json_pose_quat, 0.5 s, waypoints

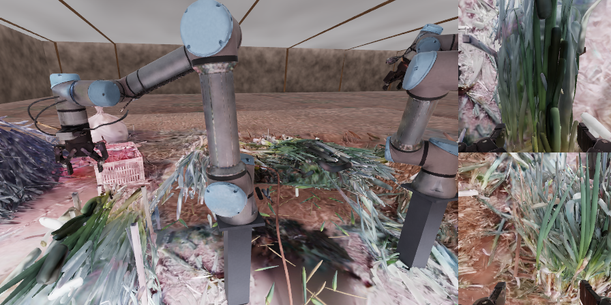R 375 -501 563, 49 0 -87, -4 100 -2, 88. L 87 963 314, 0 0 -100, 0 100 0, 87. Camera -711 627 628, 93 -19 -32, -20 -98 0
{"right": {"position": [0.375, -0.501, 0.563], "rotation": [0.253, -0.020, 0.967, -0.005], "gripper": 0.088}, "left": {"position": [0.087, 0.963, 0.314], "rotation": [0.002, -0.001, 1.000, -0.002], "gripper": 0.087}}

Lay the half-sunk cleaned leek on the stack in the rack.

{"done": true}
